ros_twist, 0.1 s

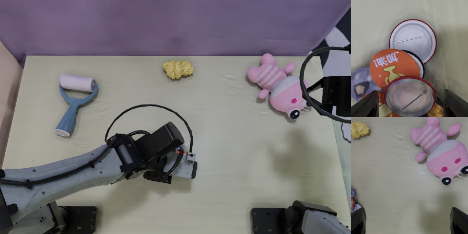R 260 -304 286, 44 25 -86, 12 -97 -22, 80. L 154 10 35, 5 -36 -93, -98 15 -11, 62. Camera 63 -12 744, 30 1 -95, 1 -100 -1

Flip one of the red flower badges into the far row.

right_twist: {linear: {x: 0.000, y: 0.000, z: 0.000}, angular: {x: 0.00, y: 0.00, z: 0.00}}
right_gripper: {position: 0.080}
left_twist: {linear: {x: -0.004, y: 0.006, z: -0.022}, angular: {x: 0.01, y: 0.02, z: 0.00}}
left_gripper: {position: 0.063}
